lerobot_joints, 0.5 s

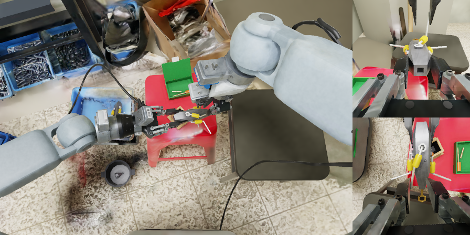R joints 91 67 -115 101 76 -18 -65, 396 -73 605, -6 21 -98, 97 23 -1, 25. L joints 137 20 -85 -122 -78 -9 24, 391 -8 567, 22 -95 -21, -97 -22 1, 29. Camera 154 3 1285, 31 1 -95, 0 -100 -1
{"right_j1.pos": 90.7, "right_j2.pos": 67.2, "right_j3.pos": -115.4, "right_j4.pos": 100.7, "right_j5.pos": 76.4, "right_j6.pos": -18.4, "right_j7.pos": -65.0, "right_grip.pos": 25, "left_j1.pos": 136.7, "left_j2.pos": 20.1, "left_j3.pos": -85.0, "left_j4.pos": -121.6, "left_j5.pos": -77.8, "left_j6.pos": -8.7, "left_j7.pos": 24.3, "left_grip.pos": 29}

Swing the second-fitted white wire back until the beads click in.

{"right_j1.pos": 89.4, "right_j2.pos": 68.0, "right_j3.pos": -115.7, "right_j4.pos": 96.8, "right_j5.pos": 75.7, "right_j6.pos": -17.2, "right_j7.pos": -67.2, "right_grip.pos": 26, "left_j1.pos": 136.7, "left_j2.pos": 20.0, "left_j3.pos": -85.0, "left_j4.pos": -121.6, "left_j5.pos": -77.7, "left_j6.pos": -8.7, "left_j7.pos": 24.4, "left_grip.pos": 0}
